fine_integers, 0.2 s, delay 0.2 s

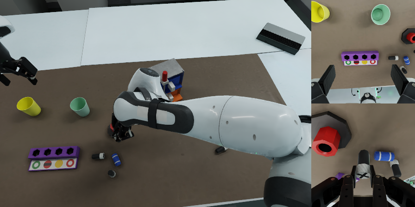R 423 139 93, -28 46 -84, -86 -50 1, 27. L 546 406 345, -3 0 -100, -8 -100 1, 88. Camera 145 -5 810, 51 -5 -86, -10 -99 0
42263,13857,9345,-24044,13880,7196,2661,54619,40620,34469,31347,-1244,-514,8800

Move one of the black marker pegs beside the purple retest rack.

44157,26267,7475,-24700,13060,7113,2,54619,40623,34470,31347,-1243,-514,8800
